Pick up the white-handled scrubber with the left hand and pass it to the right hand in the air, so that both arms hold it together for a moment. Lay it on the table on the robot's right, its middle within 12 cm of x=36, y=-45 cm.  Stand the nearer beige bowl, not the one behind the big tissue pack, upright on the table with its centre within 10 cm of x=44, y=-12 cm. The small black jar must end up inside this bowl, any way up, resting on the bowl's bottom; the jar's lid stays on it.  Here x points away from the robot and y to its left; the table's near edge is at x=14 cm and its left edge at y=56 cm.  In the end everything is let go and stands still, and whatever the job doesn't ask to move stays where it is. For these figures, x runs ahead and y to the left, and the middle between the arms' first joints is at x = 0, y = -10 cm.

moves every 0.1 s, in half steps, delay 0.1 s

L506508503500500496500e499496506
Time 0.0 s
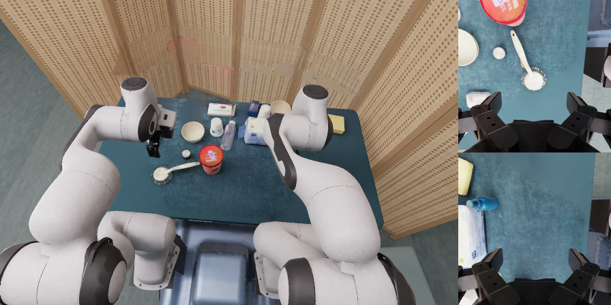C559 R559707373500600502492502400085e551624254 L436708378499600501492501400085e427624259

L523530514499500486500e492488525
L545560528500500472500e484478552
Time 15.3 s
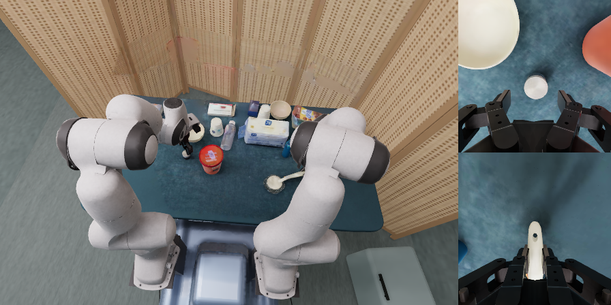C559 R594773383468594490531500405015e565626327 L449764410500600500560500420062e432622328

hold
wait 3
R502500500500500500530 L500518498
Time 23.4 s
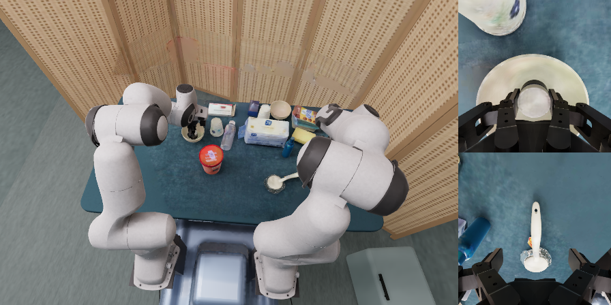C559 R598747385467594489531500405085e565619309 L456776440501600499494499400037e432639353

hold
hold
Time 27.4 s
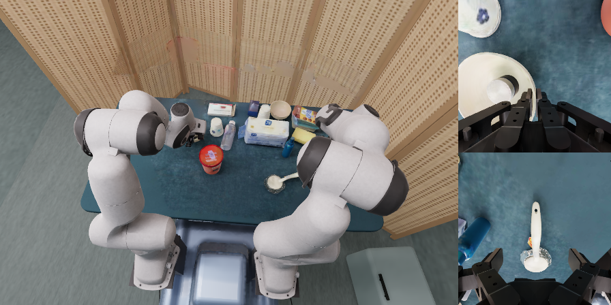C559 R598747385467594489531500405085e565619309 L455772427501598520494520402005e434629341

hold
L500478498
L500456498
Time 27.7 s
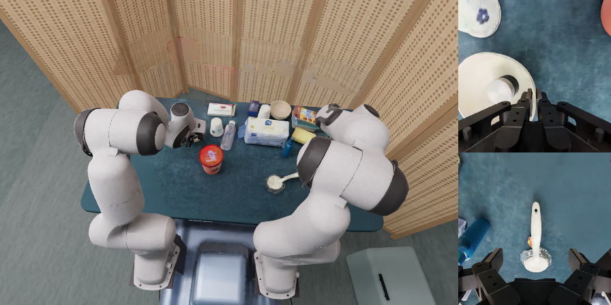C559 R598747385467594489531500405085e565619309 L455772427501598520494520402005e433629340

L500414500
L500394500
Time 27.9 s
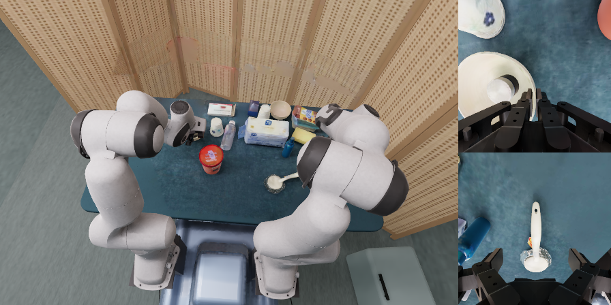C559 R598747385467594489531500405085e565619309 L455768427501598521494521402004e433628338

L513390491
L527398484
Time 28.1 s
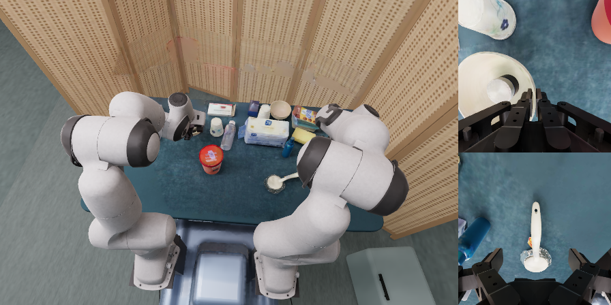C559 R598747385467594489531500405085e565619309 L456755427501598521494521402004e433622328

L544430478
L552456475
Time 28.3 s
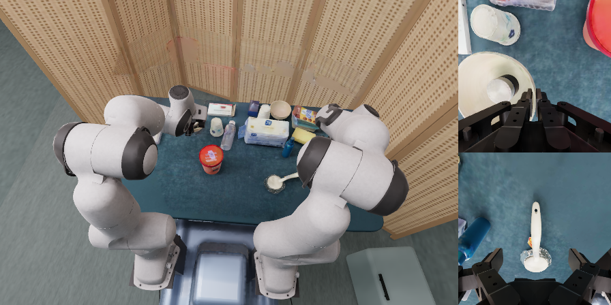C559 R598747385467594489531500405085e565619309 L459745426501598521494521402004e434620320

L560486473
L562494473
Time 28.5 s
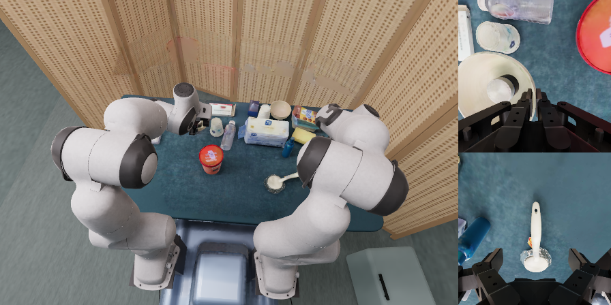C559 R598747385467594489531500405085e565619309 L465741423501598520494520402004e435619317

L560494473
L560494475
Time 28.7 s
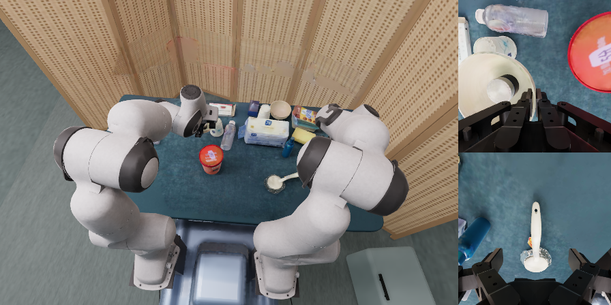C559 R598747385467594489531500405085e565619309 L472741420502598520494520402004e436618315

L560496473
L560498471
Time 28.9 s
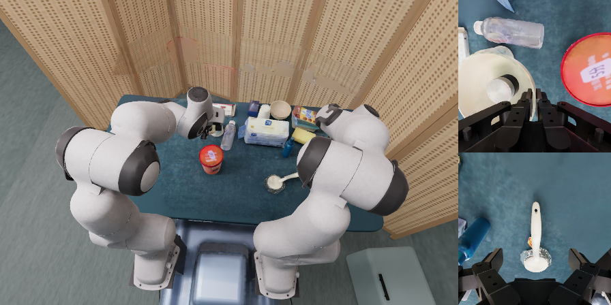C559 R598747385467594489531500405085e565619309 L478741417502598520494520402004e437618315

L557498467
L555498463
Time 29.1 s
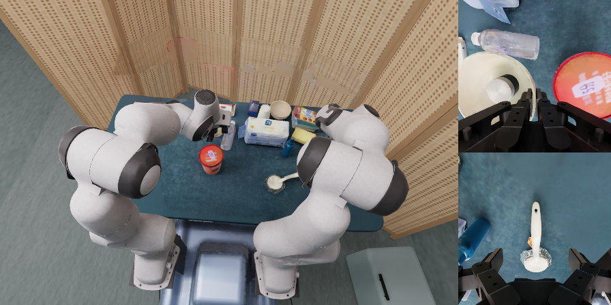C559 R598747385467594489531500405085e565619309 L484741414502598520494520402004e438618314

L553496459
L551496459
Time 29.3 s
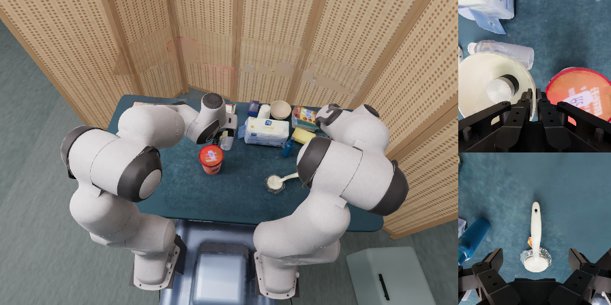C559 R598747385467594489531500405085e565619309 L490741410502598520494520402004e439618313

L551496457
L548498454
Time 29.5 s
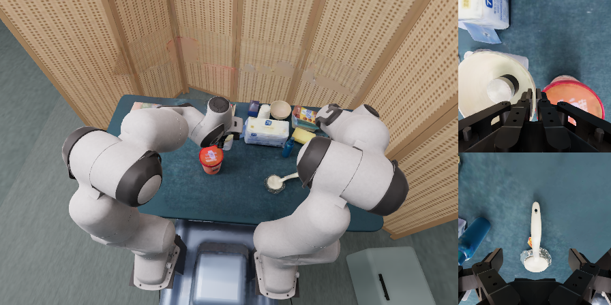C559 R598747385467594489531500405085e565619309 L494741407502598520494520402004e439618311

L546498452
L544498452
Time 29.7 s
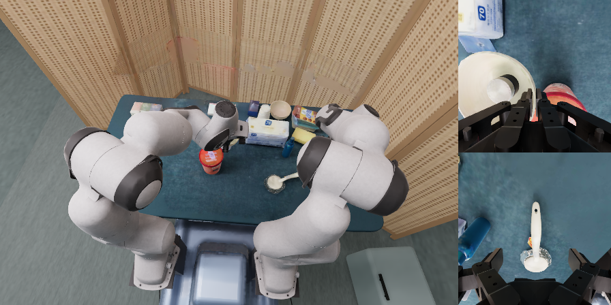C559 R598747385467594489531500405085e565619309 L501741401502598520494520402004e440618310

L544502452
L544506452
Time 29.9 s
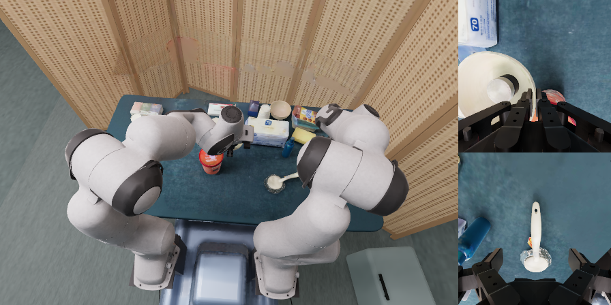C559 R598747385467594489531500405085e565619309 L506741396502598520494520402004e441617308

L540522456
L537534463
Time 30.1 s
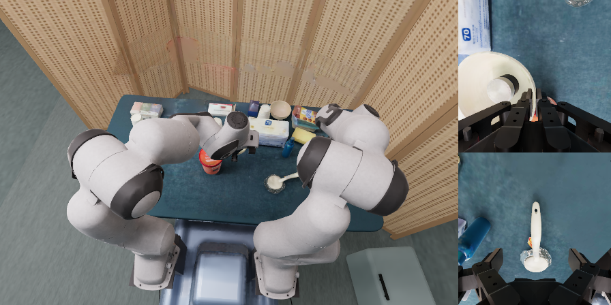C559 R598747385467594489531500405085e565619309 L509742392501598520494520402004e442617307

L528554475
L519562486
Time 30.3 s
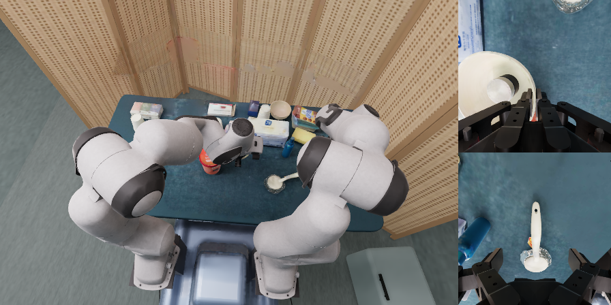C559 R598747385467594489531500405085e565619309 L514746386501598520494520402004e443618310

L510562497
L504558502
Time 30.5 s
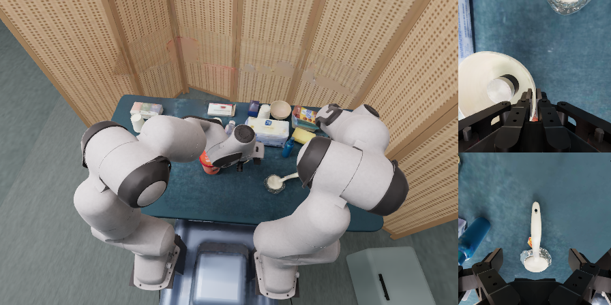C559 R598747385467594489531500405085e565619309 L515753385501598520494520402004e445620315

L503548506
L504540504
